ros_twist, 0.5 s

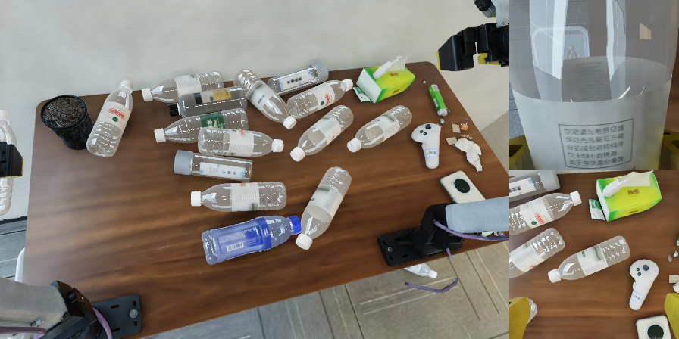R 274 -406 302, 47 1 -88, 0 -100 -1, 94. L 275 476 128, 9 -2 -100, -2 -100 2, 61. Camera -59 136 671, 42 -21 -88, -24 -96 12

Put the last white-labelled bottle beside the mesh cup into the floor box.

right_twist: {linear: {x: 0.000, y: 0.000, z: 0.000}, angular: {x: 0.00, y: 0.00, z: 0.00}}
right_gripper: {position: 0.094}
left_twist: {linear: {x: -0.086, y: 0.103, z: -0.059}, angular: {x: 0.00, y: 0.07, z: -0.01}}
left_gripper: {position: 0.021}
